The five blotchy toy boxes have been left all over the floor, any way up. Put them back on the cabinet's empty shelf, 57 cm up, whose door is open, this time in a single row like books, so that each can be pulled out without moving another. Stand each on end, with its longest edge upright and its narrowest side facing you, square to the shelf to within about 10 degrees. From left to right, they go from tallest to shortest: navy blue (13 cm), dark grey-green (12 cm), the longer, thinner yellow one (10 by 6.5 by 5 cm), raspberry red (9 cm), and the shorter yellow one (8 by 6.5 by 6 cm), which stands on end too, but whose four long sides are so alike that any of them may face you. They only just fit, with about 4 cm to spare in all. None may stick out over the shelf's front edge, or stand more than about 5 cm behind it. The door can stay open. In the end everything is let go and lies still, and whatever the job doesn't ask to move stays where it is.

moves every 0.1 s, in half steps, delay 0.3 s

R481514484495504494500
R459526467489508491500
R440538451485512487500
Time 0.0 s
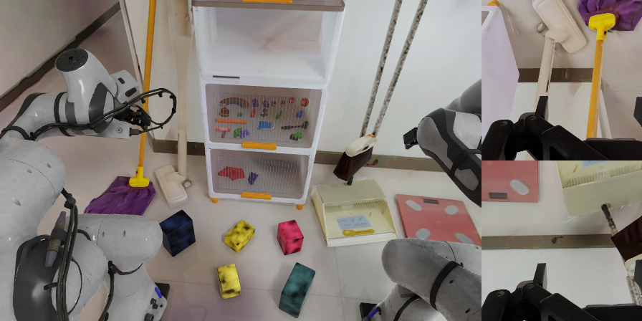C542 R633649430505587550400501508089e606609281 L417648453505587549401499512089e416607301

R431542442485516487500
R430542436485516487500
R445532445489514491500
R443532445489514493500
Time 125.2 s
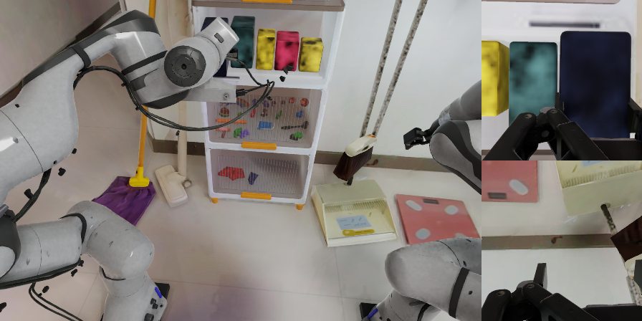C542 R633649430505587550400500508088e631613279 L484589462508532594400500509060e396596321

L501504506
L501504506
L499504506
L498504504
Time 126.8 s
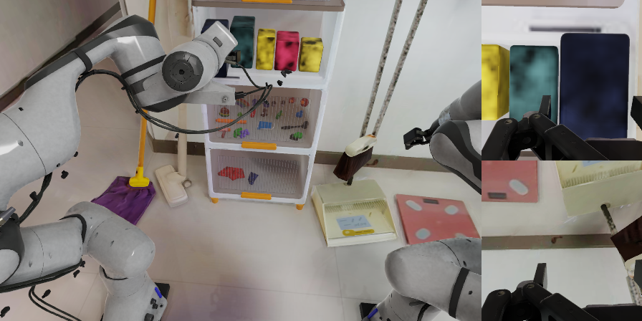C542 R633649430505587550400500508088e631613279 L484591460510530595401500511084e396598318

L490538477494498501460
L495524484494498501460
L499518488494498501461
L501516490494498501471
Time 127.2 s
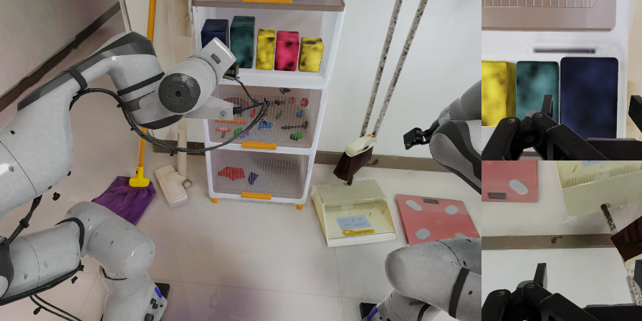C542 R633649430505587550400500508088e631613279 L483596454510529595401499511070e394602314

L501516490494498499481
L501514490494498499491
L501510492
L499504494
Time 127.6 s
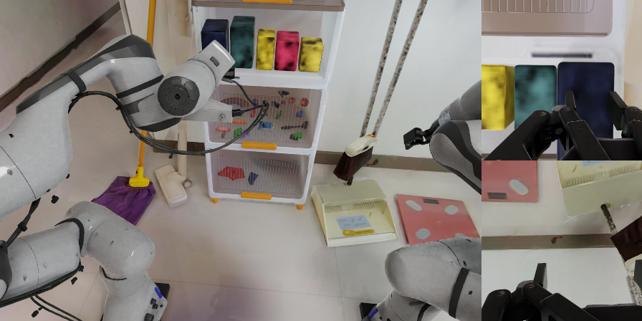C542 R633649430505587550400500508088e631613279 L483597454510530595401500511031e393602314

hold
hold
hold
hold
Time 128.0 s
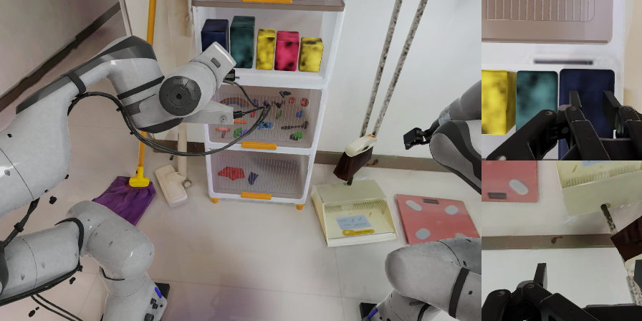C542 R633649430505587550400500508088e631613279 L483598453510532594401500510031e392603314

hold
L502500520
L503500538
L505500556
L508496572
L510492563
L512486565
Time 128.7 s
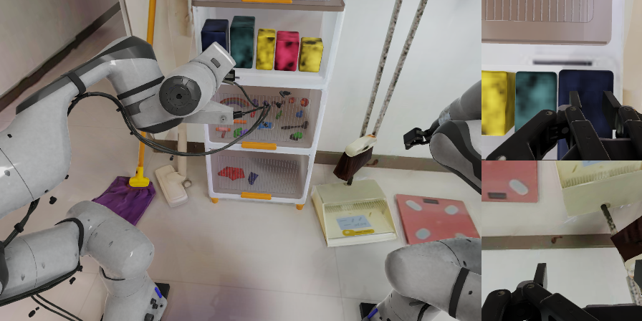C542 R633649430505587550400500508088e631613279 L482599454509533594400500509031e393602315

L513484561
L513482561e545464528
L511482553e540470523
L508482549
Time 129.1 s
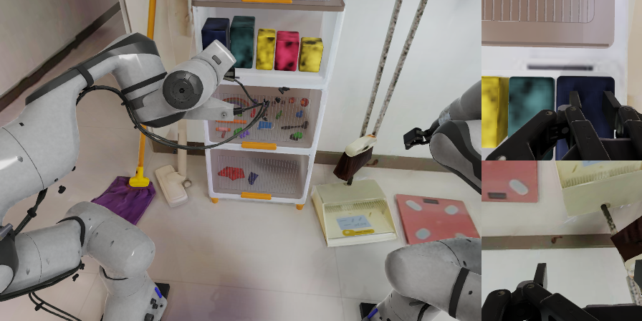C542 R633649430505587550400500508088e631613279 L483600460509534594400500509031e396599317

L508484545
L510484543506502501500
L510484545506502501500
L510484545
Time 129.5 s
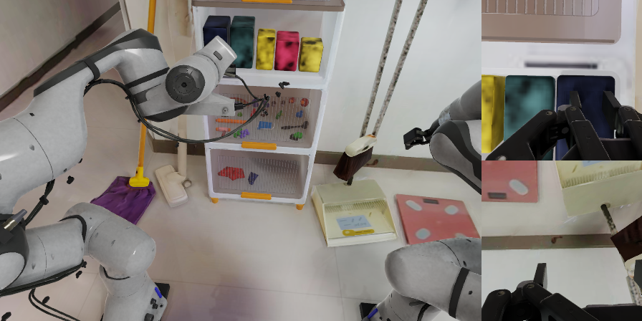C542 R633649430505587550400500508088e631613279 L483600464509534594400501509031e399596318

L508484545
L507484540
L507484534
L507484530
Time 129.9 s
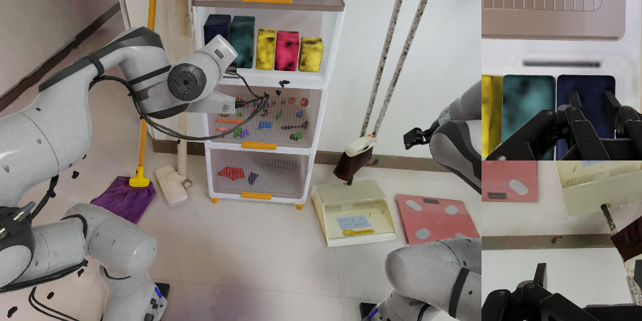C542 R633649430505587550400500508088e631613279 L484600466509533594400500509031e401595320

L506484526
L504488524
L503492516
L503496510
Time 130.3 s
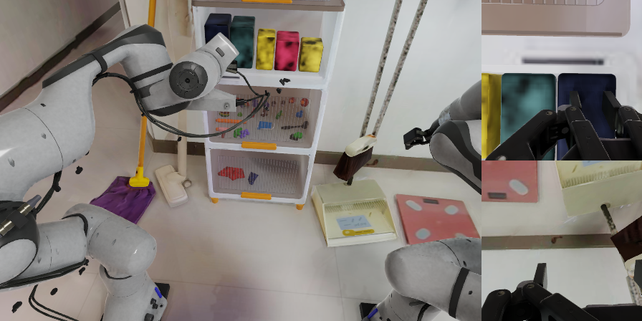C542 R633649430505587550400500508088e631613279 L484599468509532594400500510031e403594321

hold
hold
L498500496
L497500494
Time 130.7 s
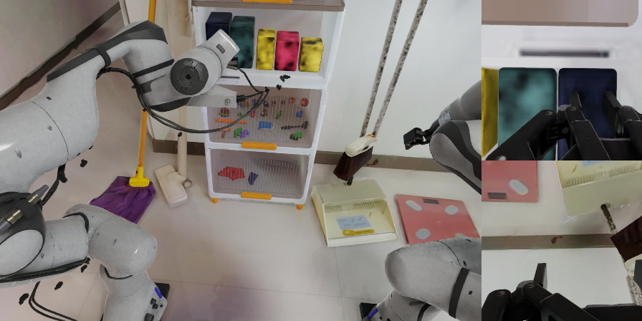C542 R633649430505587550400500508088e631613279 L485598471509532594401500510031e404592323

L497500494
L497500494
L497500494
L497500494
L497500494
L498502496
L498504496
L498506496
L498506498
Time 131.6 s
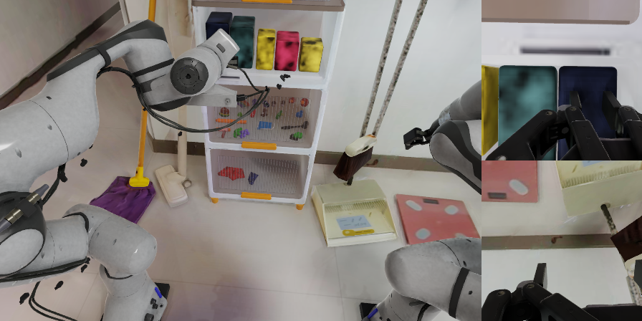C542 R633649430505587550400500508088e631613279 L485598471510531595401500510031e404592323

L500506498
L500506498
L500504498
hold
hold
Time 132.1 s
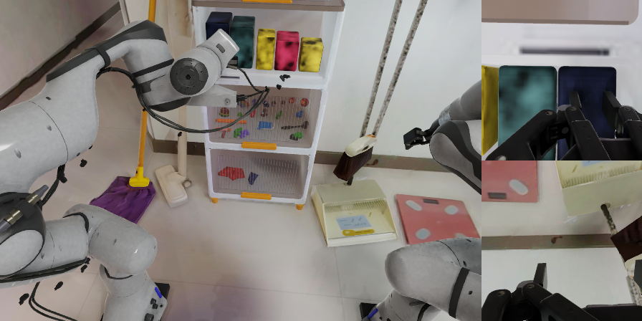C542 R633649430505587550400500508088e631613279 L484598471509531594401500510031e404592322

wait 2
L497500470
L495500440
L494500426
L496498408498500500540
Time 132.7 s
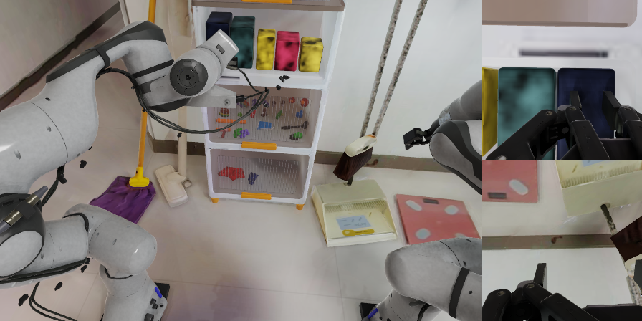C542 R633649430505587550400500508088e631613279 L484598470510531594401500510031e403593321

L500498406498498500540
L502500411498498502540
L502502426496500504540
L505502441496500504537
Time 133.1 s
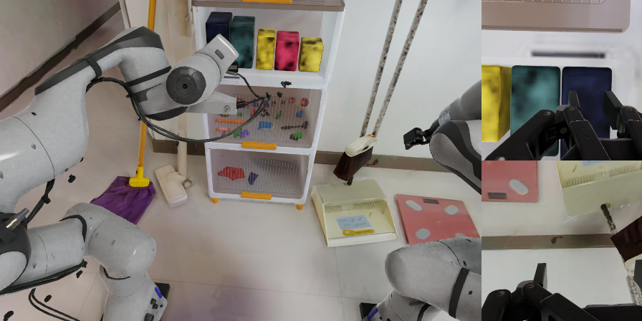C542 R633649430505587550400500508088e631613279 L485597460511530595401502511043e398598317

L508502455496500504527e489518485
L511502465494500505518
L512504473494500505508
L510502477494500505500
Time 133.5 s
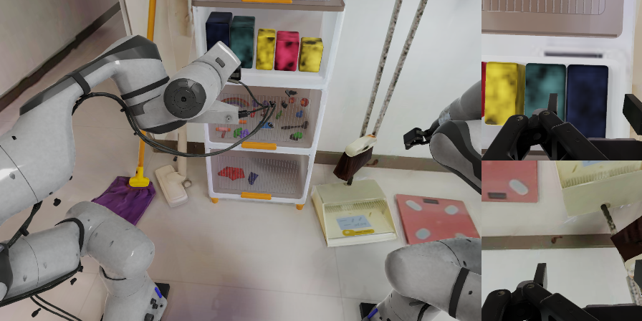C542 R633649430505587550400500508088e631613279 L486596450511529595401502511081e394603313

L510502479497500506500
L512500477497500506500
L512498477496500504500
L510498481494500505500
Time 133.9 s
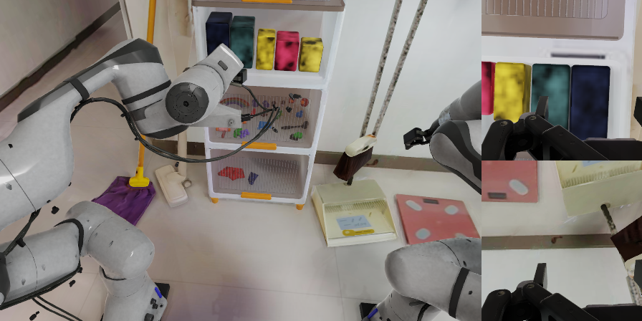C542 R633649430505587550400500508088e631613279 L488596447511530595401502510089e393604312

L507496485494500505500
L505496492494500505500
L505496494
L503496494
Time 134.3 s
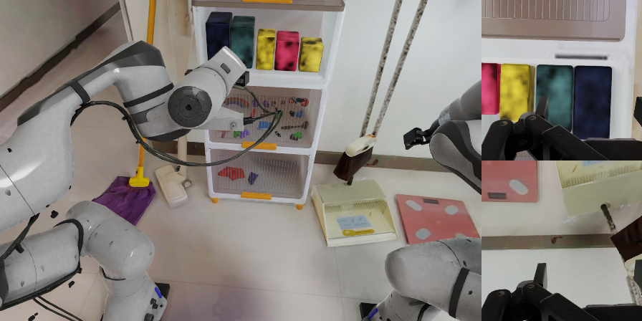C542 R633649430505587550400500508088e631613279 L489596444510530595401501510089e392605311

L504496496
L506494495
L506496497
L506498501
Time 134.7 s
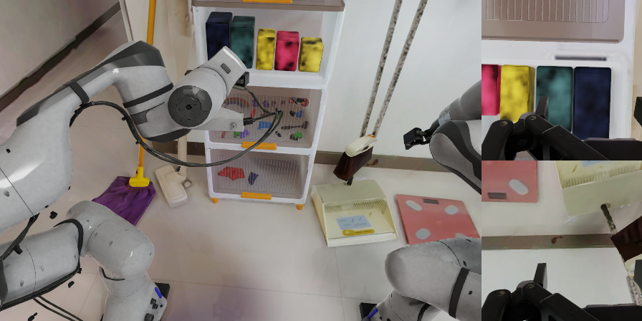C542 R633649430505587550400500508088e631613279 L489596444510531595401501510089e392605311

L504502504
L504504504
L504502504
hold
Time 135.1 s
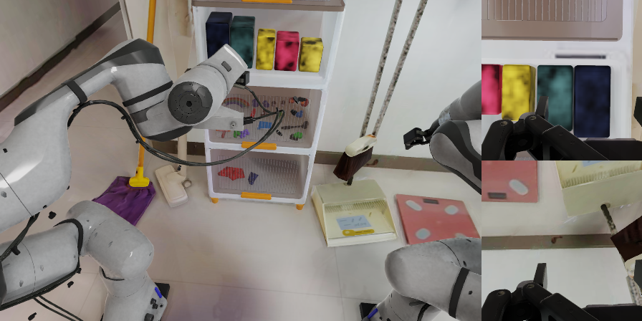C542 R633649430505587550400500508088e631613279 L489595443510532594401500510089e392605312

hold
hold
hold
hold
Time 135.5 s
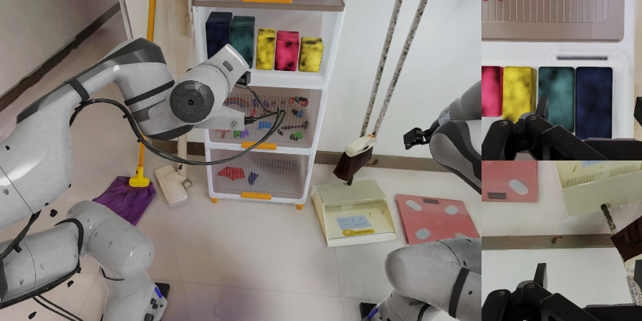C542 R633649430505587550400500508088e631613279 L489596444510532594401499511089e392604312

hold
hold
hold
hold
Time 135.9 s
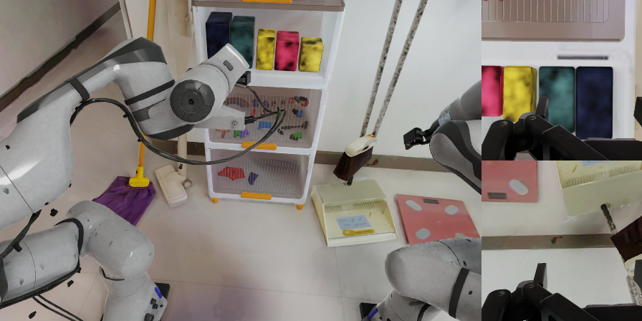C542 R633649430505587550400500508088e631613279 L490596444510532594401499511089e393604312

hold
hold
hold
hold
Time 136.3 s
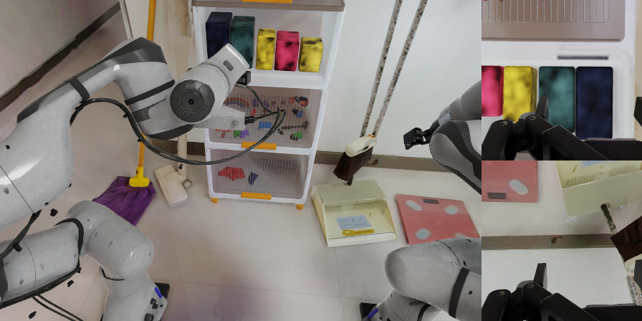C542 R633649430505587550400500508088e631613279 L490596444510532594401499511089e393604312

hold
hold
hold
hold
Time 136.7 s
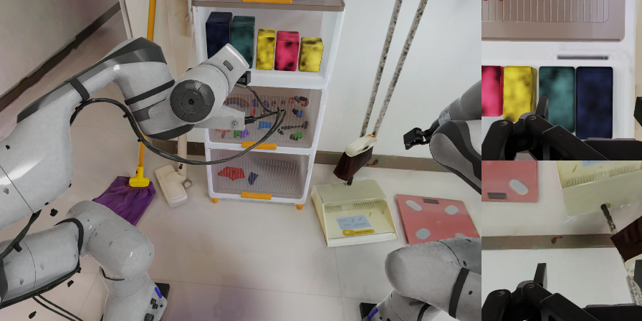C542 R633649430505587550400500508088e631613279 L490596444510532594401499511089e393604312

done
